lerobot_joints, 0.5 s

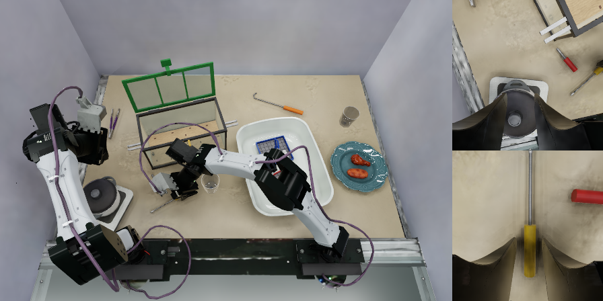R joints 60 133 102 -35 -35 -54, 188 179 22, -34 56 -75, 85 53 1, 31. L joints 27 69 73 -65 22 36, 246 385 221, 56 -13 -82, -24 -97 -1, 32. Camera -150 22 976, 47 0 -88, -1 -100 0
{"right_j1.pos": 60.5, "right_j2.pos": 132.8, "right_j3.pos": 101.7, "right_j4.pos": -35.0, "right_j5.pos": -34.9, "right_j6.pos": -54.1, "right_grip.pos": 35, "left_j1.pos": 27.4, "left_j2.pos": 69.4, "left_j3.pos": 72.5, "left_j4.pos": -65.2, "left_j5.pos": 22.1, "left_j6.pos": 36.4, "left_grip.pos": 37}

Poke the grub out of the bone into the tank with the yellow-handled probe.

{"right_j1.pos": 58.3, "right_j2.pos": 122.1, "right_j3.pos": 110.4, "right_j4.pos": -54.0, "right_j5.pos": -29.6, "right_j6.pos": -55.9, "right_grip.pos": 37, "left_j1.pos": 27.4, "left_j2.pos": 69.5, "left_j3.pos": 72.5, "left_j4.pos": -65.2, "left_j5.pos": 22.1, "left_j6.pos": 36.4, "left_grip.pos": 38}
